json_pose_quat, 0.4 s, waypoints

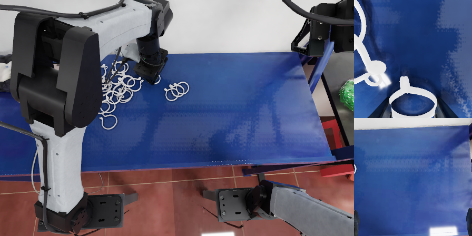R 271 -277 304, 45 0 -89, -2 -100 -1, 98. L 398 43 13, -1 -1 -100, 89 -45 0, 41. Camera 51 -1 556, 34 -5 -94, -4 -100 3
{"right": {"position": [0.271, -0.277, 0.304], "rotation": [0.002, -0.973, 0.012, -0.232], "gripper": 0.098}, "left": {"position": [0.398, 0.043, 0.013], "rotation": [0.003, 0.853, 0.522, -0.005], "gripper": 0.041}}

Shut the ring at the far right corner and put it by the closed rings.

{"right": {"position": [0.271, -0.276, 0.304]}, "left": {"position": [0.394, 0.033, 0.050], "rotation": [0.001, 0.890, 0.456, -0.004], "gripper": 0.000}}
